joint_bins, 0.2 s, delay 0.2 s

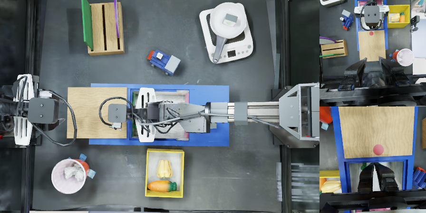R joints -1 23 2 1 38 0, 1 65 63, -1 43 -90, 100 -1 -1, 0. L joints 2 -44 41 0 64 2, 8 240 225, 0 -48 -88, -100 2 -1, 35. Camera -17 -1 848, 6 -1 -100, 0 -100 1

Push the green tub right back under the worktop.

128 129 126 128 131 128 0 127 128 128 129 128 127 145
